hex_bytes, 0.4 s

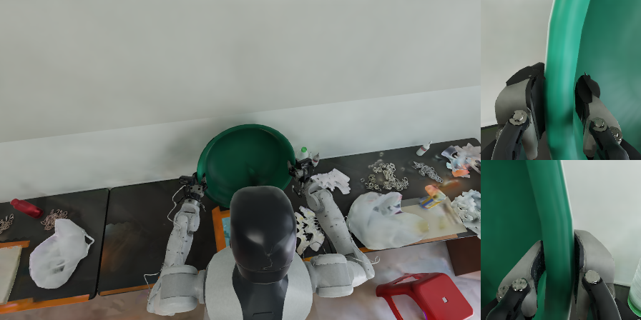R 237 1114 706, -46 2 89, 88 13 45, 19. L -216 1113 629, 18 2 98, 98 -12 -18, 21. Camera 1400, -2 84 54, 100 2 0

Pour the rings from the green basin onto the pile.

66537485B83E4B98F5FFF74B46C4398FD4FA6D8FFF
